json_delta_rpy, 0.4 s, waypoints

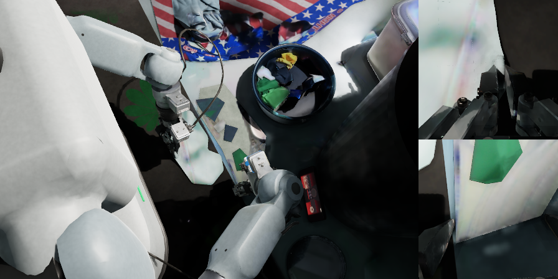R 336 -123 4, 2 28 -96, 100 -1 2, 94. L 161 49 25, -20 -49 -85, -96 -6 27, 9. Camera 134 -249 1103, 13 26 -96, 90 -44 0

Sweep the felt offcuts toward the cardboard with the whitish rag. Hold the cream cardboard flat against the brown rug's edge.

{"right": {"position": {"x": 0.1, "y": 0.0, "z": 0.0}}, "left": {"position": {"x": -13.8, "y": -0.4, "z": -3.2}, "rotation": {"roll": -0.4, "pitch": 0.6, "yaw": -0.2}, "grip": 0.00}}
